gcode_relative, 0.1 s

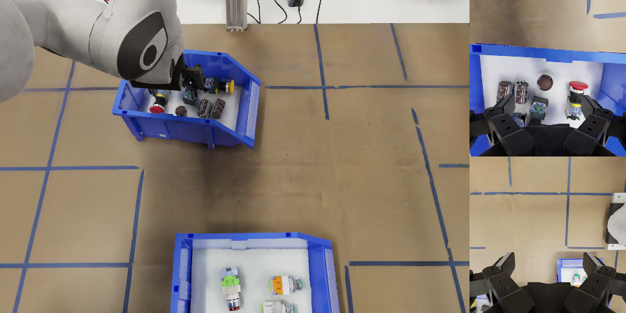R 325 -375 385, -3 0 -100, -100 0 3, 85. L 595 136 148, 1 1 -100, 9 100 1, 83. Camera 155 -1 794, 40 0 -92, -1 -100 0

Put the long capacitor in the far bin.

T2 G91 G1 X2.0 Y-0.1 Z13.3 A0.1 B-0.1 C0.0 S85.0
